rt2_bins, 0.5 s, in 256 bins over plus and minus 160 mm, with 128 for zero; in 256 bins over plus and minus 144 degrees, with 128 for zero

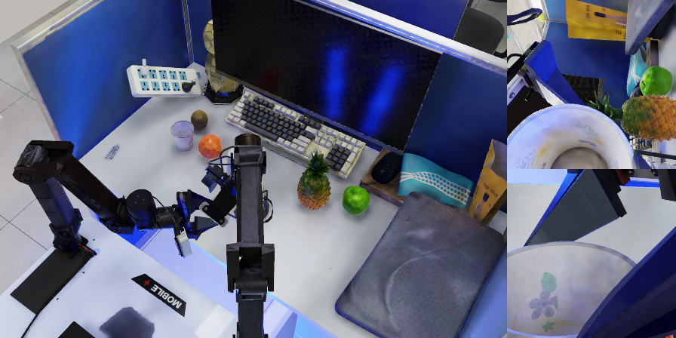R 257 -54 198, -3 39 -92, -2 92 39, 82. L 216 -52 189, 59 -80 6, -1 -8 -100, 72. Camera -294 -497 1241, 51 33 -79, 55 -84 0

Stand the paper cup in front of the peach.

0 128 112 165 129 129 126 16 130 138 128 126 132 131 54
